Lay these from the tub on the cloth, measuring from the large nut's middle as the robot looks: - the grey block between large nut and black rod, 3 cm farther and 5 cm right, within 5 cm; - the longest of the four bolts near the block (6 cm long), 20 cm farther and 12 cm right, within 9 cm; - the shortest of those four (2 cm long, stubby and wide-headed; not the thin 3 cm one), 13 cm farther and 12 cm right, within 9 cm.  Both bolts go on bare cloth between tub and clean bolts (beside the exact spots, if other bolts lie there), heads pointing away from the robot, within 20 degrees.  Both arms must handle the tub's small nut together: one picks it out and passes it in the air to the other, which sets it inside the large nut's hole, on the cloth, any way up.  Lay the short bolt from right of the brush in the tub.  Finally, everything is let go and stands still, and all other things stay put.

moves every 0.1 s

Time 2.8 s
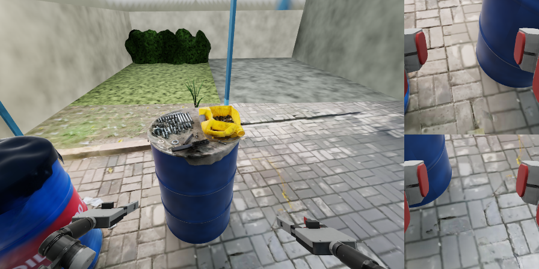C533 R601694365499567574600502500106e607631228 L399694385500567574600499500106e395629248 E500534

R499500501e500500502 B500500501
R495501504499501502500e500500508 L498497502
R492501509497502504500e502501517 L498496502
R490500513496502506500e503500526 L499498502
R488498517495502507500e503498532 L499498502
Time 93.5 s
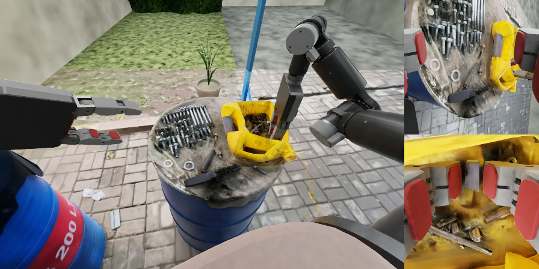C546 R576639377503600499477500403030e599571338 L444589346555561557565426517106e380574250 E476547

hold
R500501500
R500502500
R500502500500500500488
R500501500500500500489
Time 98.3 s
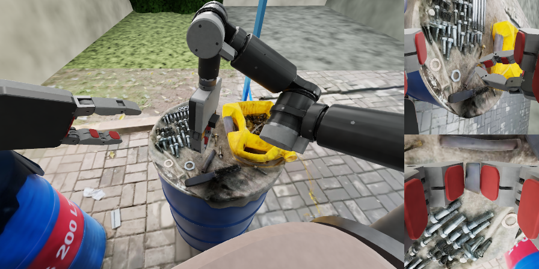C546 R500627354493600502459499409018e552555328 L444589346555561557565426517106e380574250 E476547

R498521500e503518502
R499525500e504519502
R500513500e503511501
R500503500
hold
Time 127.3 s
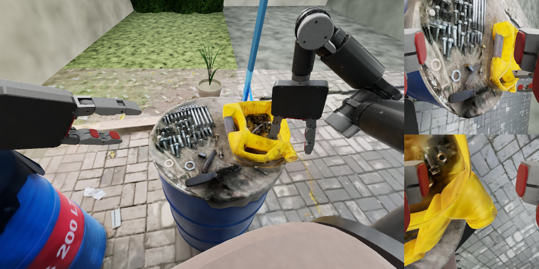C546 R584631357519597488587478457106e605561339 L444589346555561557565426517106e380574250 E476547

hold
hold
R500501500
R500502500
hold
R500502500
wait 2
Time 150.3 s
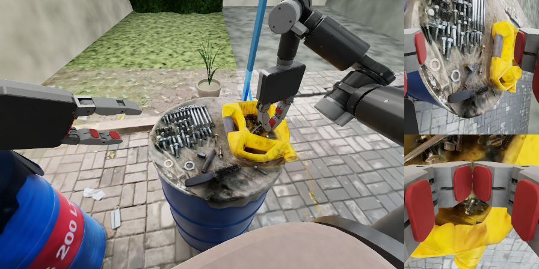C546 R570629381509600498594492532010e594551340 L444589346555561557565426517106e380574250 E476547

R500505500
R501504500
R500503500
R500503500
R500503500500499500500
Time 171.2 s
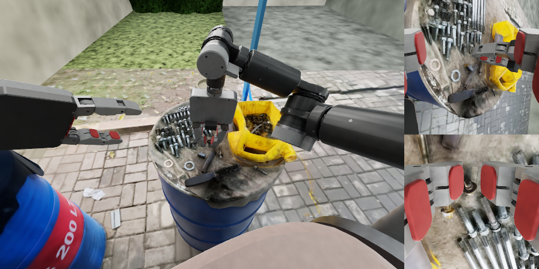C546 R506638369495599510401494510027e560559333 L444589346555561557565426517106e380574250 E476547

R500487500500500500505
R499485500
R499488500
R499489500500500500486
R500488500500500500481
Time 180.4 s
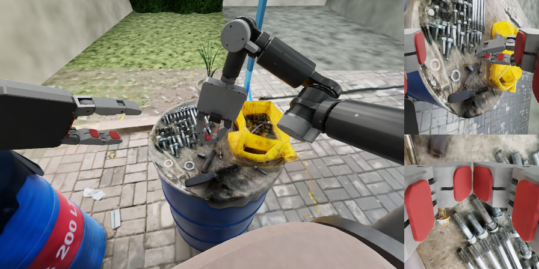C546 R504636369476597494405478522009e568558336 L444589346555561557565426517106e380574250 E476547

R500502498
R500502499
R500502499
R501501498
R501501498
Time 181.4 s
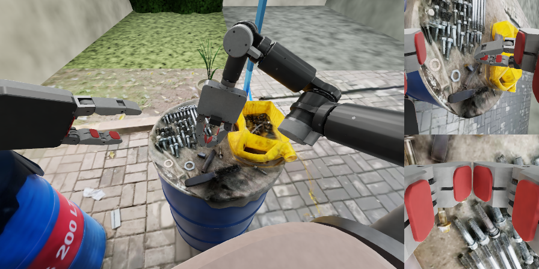C546 R504638367476597494405477522009e570562337 L444589346555561557565426517106e380574250 E476547

R501501498
R500501497
R500501498
R501501498
hold
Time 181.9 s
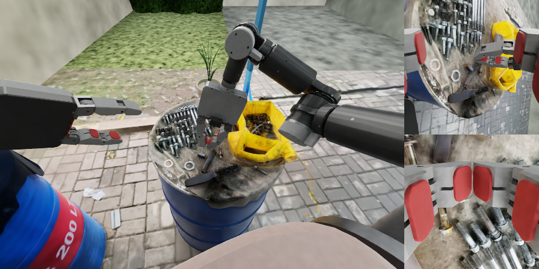C546 R504638366476597494405477522009e570563337 L444589346555561557565426517106e380574250 E476547

hold
hold
hold
R500497498
R500495496
R500491496
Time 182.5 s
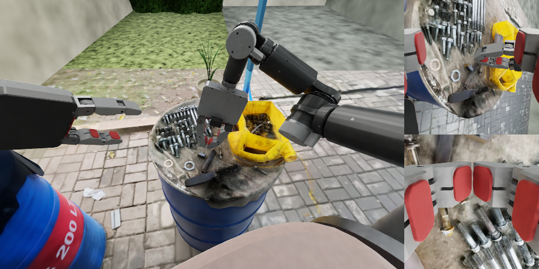C546 R504637365476597494405478522009e570563337 L444589346555561557565426517106e380574250 E476547

R501488497
R500486498
R500491499
R500496500
hold
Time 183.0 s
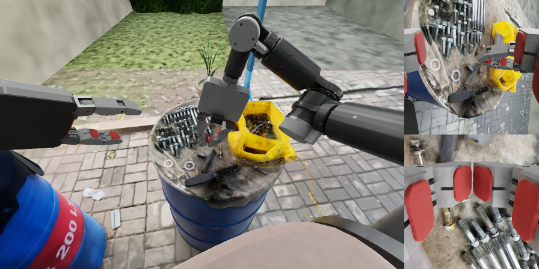C546 R505633364476597494405478522009e571560337 L444589346555561557565426517106e380574250 E476547

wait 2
R511486508505493499500e505493502
R536455523517478494500e514477505
R557432533526469489500e521466505
R548442527522475490500e519472503
R521473513510490496500e509487501
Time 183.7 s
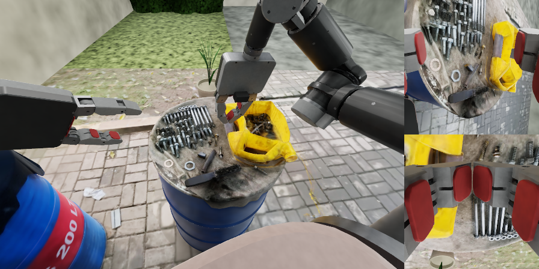C546 R524611375487598517402490481009e577550339 L444589346555561557565426517106e380574250 E476547

R505495503
hold
hold
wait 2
R507501500499498500500e504501501
R524505502498493499500e517506503
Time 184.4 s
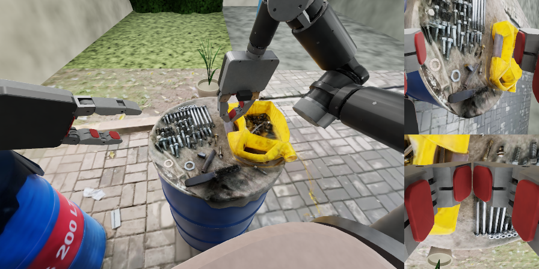C546 R527611375486598516403490477009e580551339 L444589346555561557565426517106e380574250 E476547

R546510504497488498500e532512504
R560511504498485498500e542515503
R564510503499485498500e544515500
R557507502500487498500e538511498
R537503501500492498500e524505497
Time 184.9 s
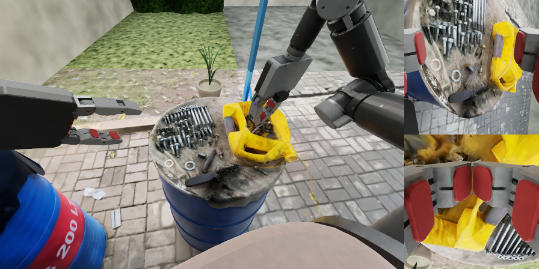C546 R555615377487599511412494453009e598557339 L444589346555561557565426516106e380574251 E476547

R515501500500497499500e509501499
R503500500
hold
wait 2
R502502500500498500500e501501500
R505508500500494499500e503505499
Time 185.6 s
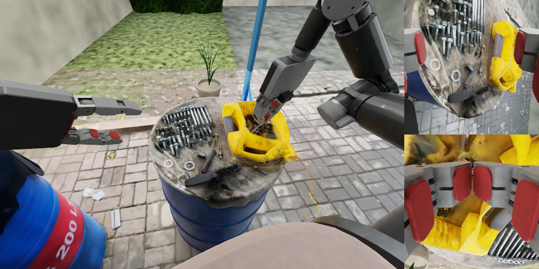C546 R558616376487599510414494449009e601558339 L444589346555561557565426517106e380574250 E476547

R510515501500490498500e506509499
R514521501499486497500e509512498
R518524501499484497500e511514497
R520525501500483497500e513516496
R520525500500483497500e513515495
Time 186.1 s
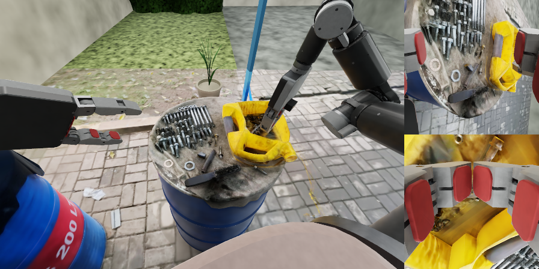C546 R566628377490599506432498426009e606565338 L444589346555561557565426517106e380574250 E476547

R519522499500485497500e511513495
R516517499500489498500e508510496
R510510500499493499500e505505498
R504504500e501500500
hold
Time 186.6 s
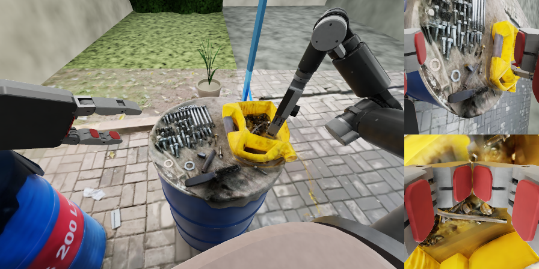C546 R572634376492600504444499417009e609569336 L444589346555561557565426517106e380574250 E476547

hold
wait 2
L504502499e501502500
L514509498500503497500e504511498
L527517496501506493500e508524495
L538523493501507490500e512535491
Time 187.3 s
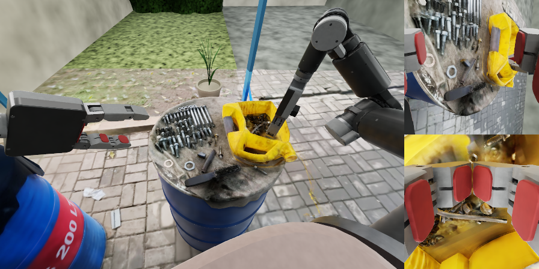C546 R572634376492600504444499417009e609569336 L451594345562556555561422512106e383582248 E476547

L546525490502508487500e516542487
L550524487503508484500e520548481
L549522486503506482500e524550474
L545518485503503481500e528549469
L538514486503500481500e531546463
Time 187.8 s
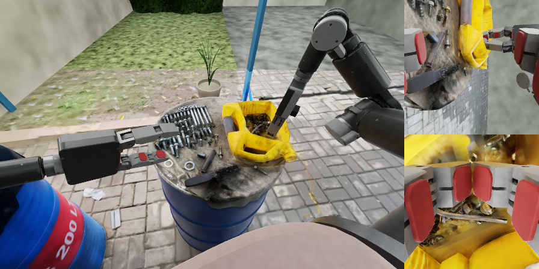C546 R572634376492600504444499417009e609569336 L476604338581530551535406501106e394606236 E476547

L529510488503497481500e532541459
L520508490503495482500e532534457
L511508493502493484500e531527458
L504508495501492486500e528520462
L499508496500492489500e523514467
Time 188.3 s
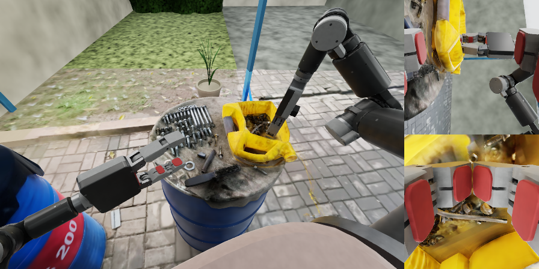C546 R572634376492600504444499417009e609569336 L483607335579504561507400498106e409621216 E476547

L497507498499494493500e517508475
L497505498500496496500e511504486
L498501499e505501494
hold
hold
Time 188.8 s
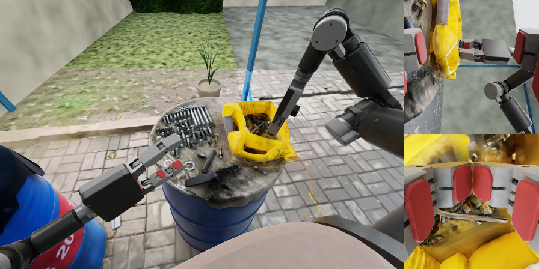C546 R572634376492600504444499417009e609569336 L482609334576500565502400498106e414623209 E476547

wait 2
R500502499500500500517
R500505499500500500517
R501505499500500500505
R501503499
R500503500
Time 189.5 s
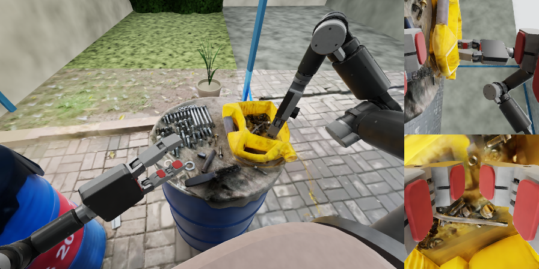C546 R572636376492600504444499417024e610570336 L482609334576500565502400498106e414623209 E476547

R500504500
R500504500
R500503500
hold
R500502500
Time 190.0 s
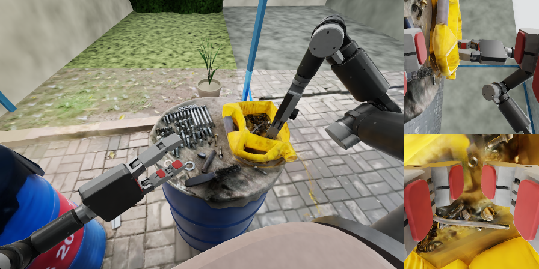C546 R572638376492600504444499417026e610571335 L482609334576500565502400498106e414623209 E476547

R499502501
R499502500
R500502500
R501503500
R500502500
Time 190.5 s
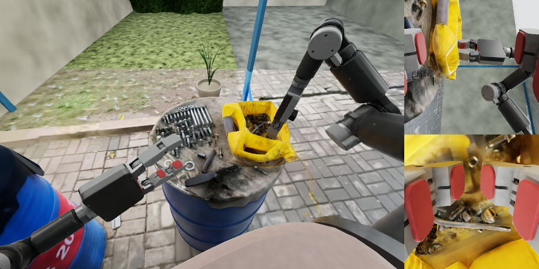C546 R572639376492600504444499417024e610572335 L482609334576500565502400498106e414623209 E476547

R500502500
hold
R500501500
R499502500
R499502500
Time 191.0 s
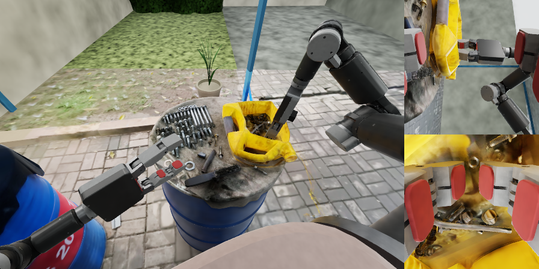C546 R572640376492600505444499417024e610572335 L482609334576500565502400498106e414623209 E476547

R500501500
R500501500
hold
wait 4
R500501500
R500502500
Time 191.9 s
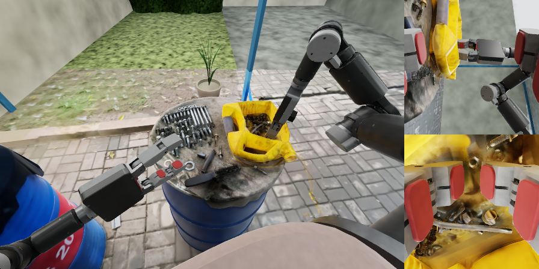C546 R572640377492600505444499417024e610573335 L482609334576500565502400498106e414623209 E476547

hold
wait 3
R500502500500500499486
R500502499500500499486
R498503499
hold
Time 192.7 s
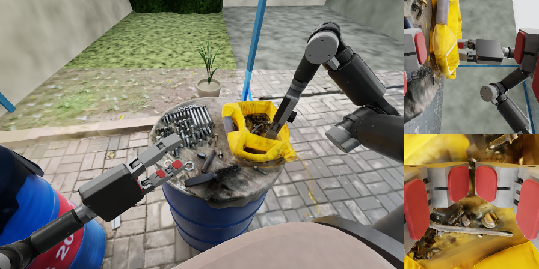C546 R572641376493600505444500417010e610573335 L482609334576500565502400498106e414623209 E476547

hold
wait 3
R500498500
R500496500
R500491500
R501486499
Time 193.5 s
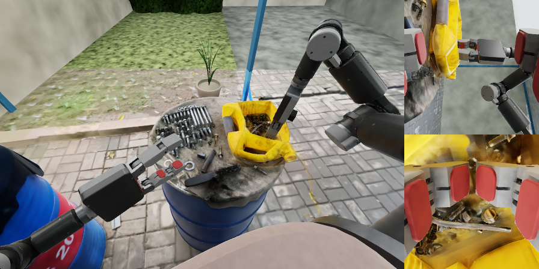C546 R572638376493600505444500417011e610572335 L482609334576500565502400498106e414623209 E476547

R501489500
R500495500
hold
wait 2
R499497500500498500500e500499500
R496492499500492501500e497495502
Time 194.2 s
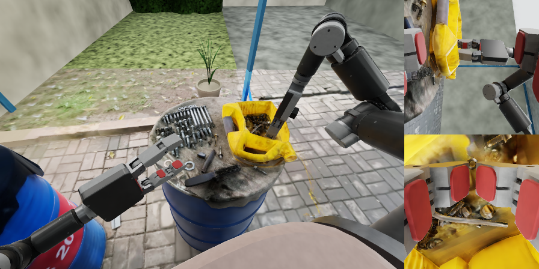C546 R571636376492600505447500415011e609570336 L482609334576500565502400498106e414623209 E476547

R492484498500484501500e492490504
R488478496500479501500e488484506
R486473495500475501500e486481506
R487471494501473501500e485479506
R487470494501473501500e486478504
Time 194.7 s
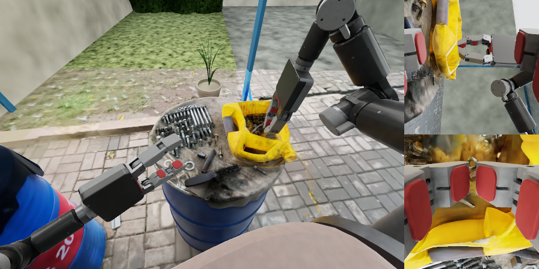C546 R566623373490599501488500401011e603562338 L482609334576500565502400498106e414623209 E476547

R489473493501476501500e488479503
R491478494501482500500e491483502
R495487497501489500500e494489501
R498494499500495500500e497496500
hold
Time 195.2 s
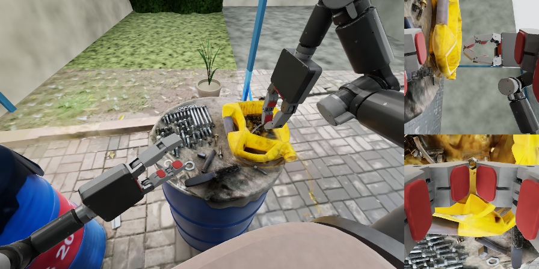C546 R562616371489599499512500401011e600556339 L482609334576500565502400498106e414623209 E476547

hold
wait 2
R498500500e500501500
R495500499501495500500e497501500
R491500497501490500500e494500501
R485500495501485500500e490499501
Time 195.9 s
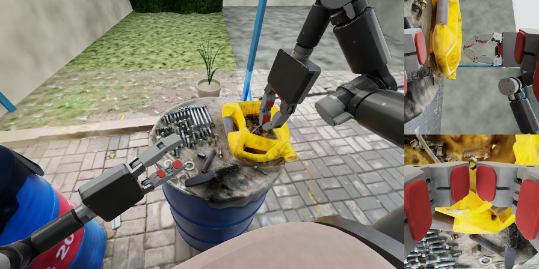C546 R561616370489599499519501402011e598556339 L482609334576500565502400498106e414623209 E476547

R481499493501481500500e486498501
R478499492501477500500e484498501
R475499491501474500500e481497501
R473499489502472500500e479497500
R471498487502469500500e478497500
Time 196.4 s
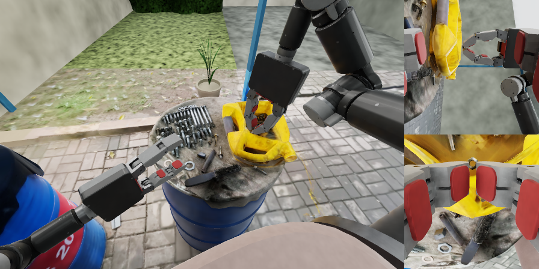C546 R548616365491600497565504424011e588555340 L482609334576500565502400498106e414623209 E476547

R470497486502467499500e476495499
R470497485503466499500e475495498
R470497484503465500500e476496497
R470497483503464500500e475495496
R471496482503465499500e475494495
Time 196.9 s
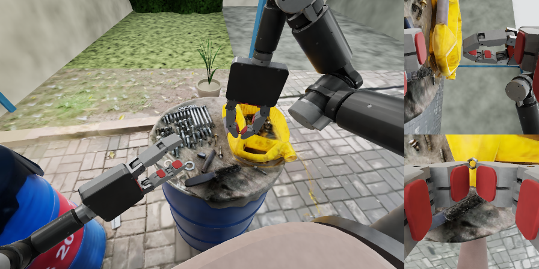C546 R532614357494600497598505480011e576553338 L482609334576500565502400498106e414623209 E476547

R472496482503466499500e475493494
R474495482503466499500e476493493
R476496482502468499500e478493492
R478496483502471499500e479494492
R480496485503473499500e481494492
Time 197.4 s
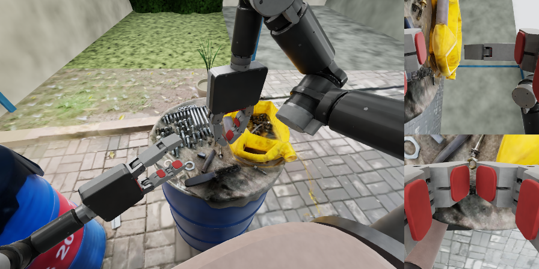C546 R519612348497600499592503539011e564550335 L482609334576500565502400498106e414623209 E476547

R483496486502476499500e484494493
R486497488502480499500e486495493
R489497490502484499500e489496494
R492498492501488499500e492496496
R495498496501493499500e495497497
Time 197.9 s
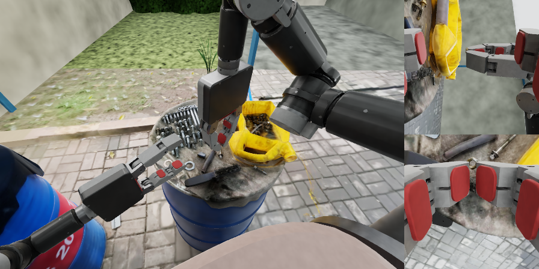C546 R513611343498600502576500565011e559548332 L482609334576500565502400498106e414623210 E476547

R499499499e498499499
hold
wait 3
L505500505500500500481
L509501509500500500481
L505501505499500500506
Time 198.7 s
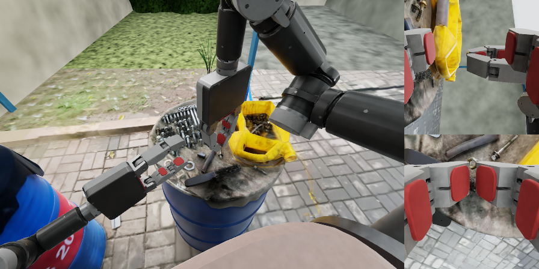C546 R513611342499600502575500567011e558547331 L483610336576500565501400499088e415623211 E476547

L506500505500500500480e494499504
L509501509500500500482e493498506
L511502509
L511501509
L506500505
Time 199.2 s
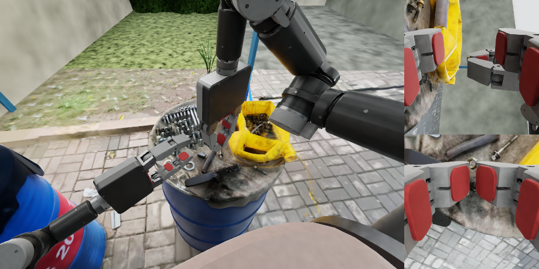C546 R513611342499600502575500567011e558547331 L488610340576500565501400499067e414622214 E476547

L506500505500500500484e494498505
L510500507500500500480e494498507
L512502507500501501506
L512501508
L512501508
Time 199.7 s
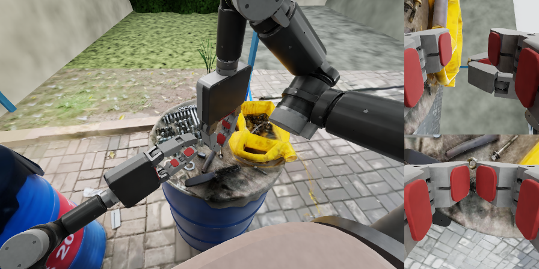C546 R513611342499600502575500567011e558547331 L493610344576500565501400499049e414621217 E476547

L507500505
L507500504500500500481e493499504
L509501505500500500485e492498505
L511502504500500500508
L510501504
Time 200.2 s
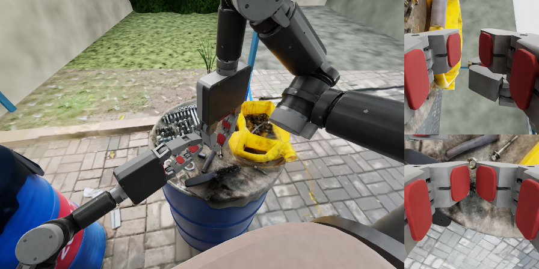C546 R513611342499600502575500567011e558547331 L497611347576500565501400499027e413620220 E476547

L509500504
L507500504e493497506
L507501504e491497506
L506502502
L505500502500500500482
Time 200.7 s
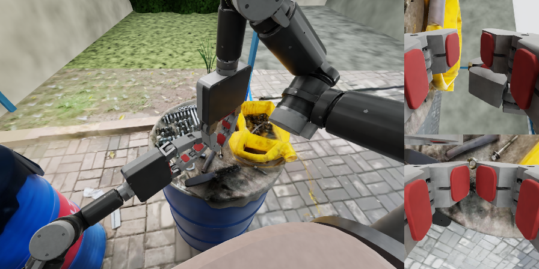C546 R513611342499600502575500567011e558547331 L501611349576500565501400499021e412619222 E476547

L504500502500500500480
L505500501e494498504
L504500502e493498504
L505501501500501501506
L504500501
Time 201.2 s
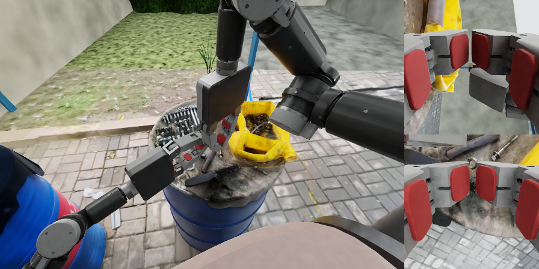C546 R513611342499600502575500567011e558547331 L503611350576500565501400499010e411618224 E476547

L503500501
L503500501
L502500501
L502500501e493499503
L502500501e492498503
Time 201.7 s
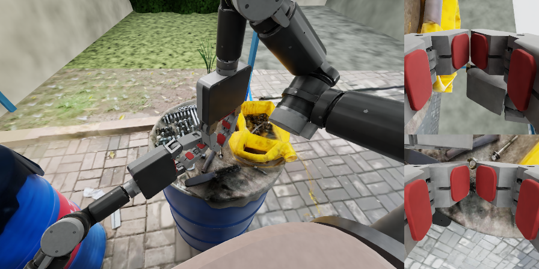C546 R513611342499600502575500567011e558547331 L505610350576499565500400499010e411617225 E476547

L502501500
L502501500
L502500501
L502500501
L502500501
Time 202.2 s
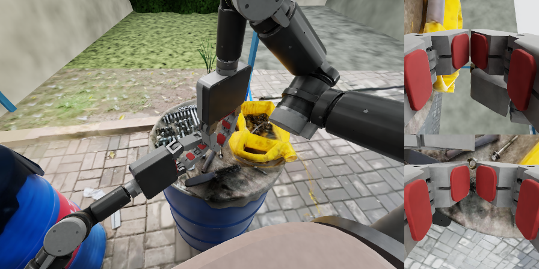C546 R513611342499600502575500567011e558547331 L506612351576500565501400499010e410617226 E476547

L503500501e494498503
L503500501e493498503
L503501500
hold
hold
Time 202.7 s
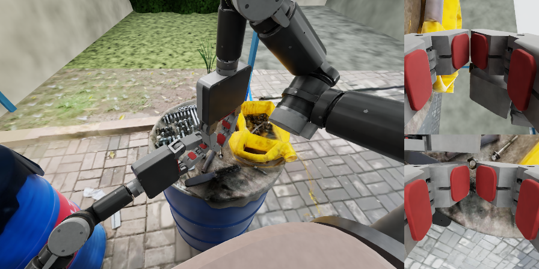C546 R513611342499600502575500567011e558547331 L507611351576500565501400499010e409616227 E476547

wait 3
L500498501500500500517
L501497501500500500517
L501498500500500500505
L501499499
L502500498
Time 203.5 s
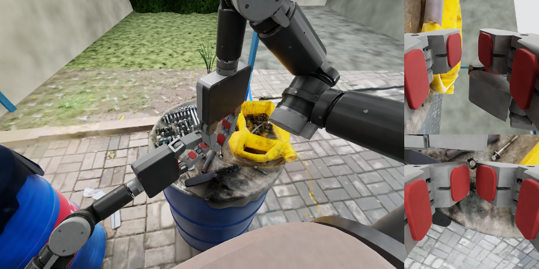C546 R513611342499600502575500567011e558547331 L507611352576500565502400499026e410616227 E476547

L502500498
L501499498
L501499499
L502500499
L502500498
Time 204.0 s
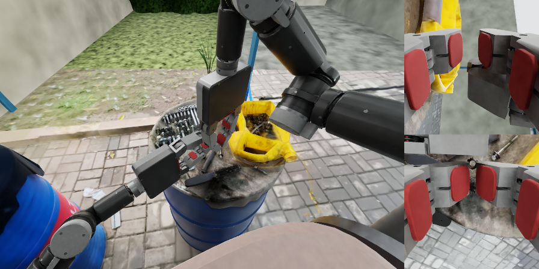C546 R513611342499600502575500567011e558547331 L508611351576500565501400499024e410617226 E476547

L501500498
hold
Le495500500
L500500499500500500486
L501500499501500500489
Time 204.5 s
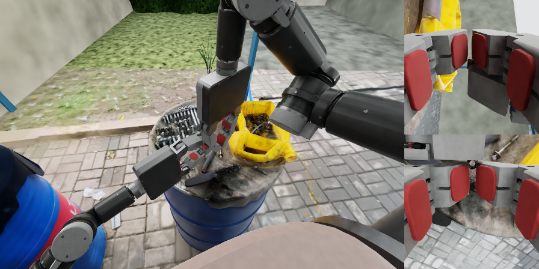C546 R512611342498600502574500567011e558547331 L508611350576500565501400499011e410617226 E476547

hold
hold
hold
hold
hold
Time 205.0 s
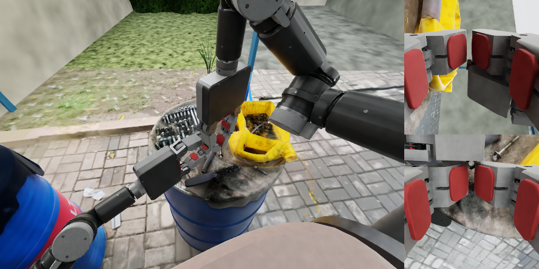C546 R513611342498600502574500567011e558547331 L508611350576499565500400498011e410617226 E476547

hold
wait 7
R500500500500500500515
R500500500500500500515
R503500497
R506500493
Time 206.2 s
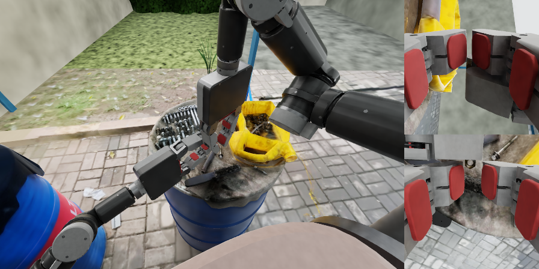C546 R513611342498600502575500567023e558548332 L508611350576499565500400498011e410617226 E476547

R507498491
R508496491
R508495492
R505497495
R504494495500500501487
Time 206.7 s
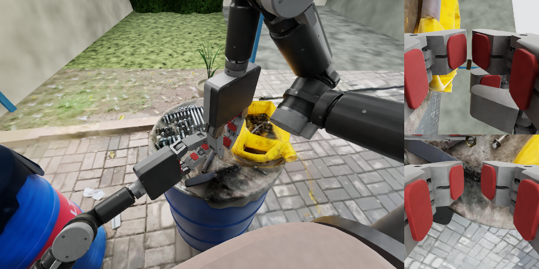C546 R517609338498600502574500567025e560549332 L508611350576499565500400498011e410617226 E476547

R506491494500500500486
R506489494
R506489493500500500505
R506489493e509488503
R504493496e510489503
